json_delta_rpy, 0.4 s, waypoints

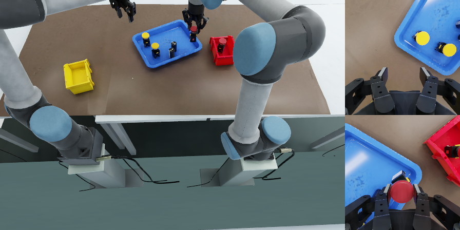R 547 -127 136, -1 0 -100, -56 -83 1, 37. L 556 206 205, -1 0 -100, -53 -85 1, 56. Camera -297 -1 865, 44 -1 -90, -2 -100 0

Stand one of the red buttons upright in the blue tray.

{"right": {"position": {"x": 8.2, "y": 43.2, "z": -22.9}, "rotation": {"roll": 0.1, "pitch": -0.3, "yaw": 0.0}, "grip": 0.00}, "left": {"position": {"x": -0.2, "y": 0.0, "z": 0.0}}}
